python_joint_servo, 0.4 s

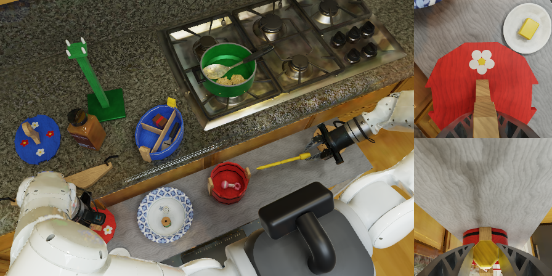R joints 69 -27 -128 -98 -116 45 -48, 255 -307 -13, 13 76 -64, -99 17 0, 18. L joints -65 -57 111 -104 -22 -30 -30, 335 426 9, 1 0 -100, -82 58 0, 14. Camera 1 194 977, 42 -20 -89, -43 -90 0
right.servo_j([1.204, -0.479, -2.241, -1.703, -2.019, 0.780, -0.840])
right.gripper.move(0.018)
left.servo_j([-1.138, -1.003, 1.943, -1.812, -0.381, -0.530, -0.528])
left.gripper.move(0.014)

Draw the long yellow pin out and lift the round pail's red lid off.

right.gripper.move(0.000)
left.servo_j([-0.962, -0.865, 1.987, -1.526, -0.449, -0.571, -0.544])
left.gripper.move(0.000)
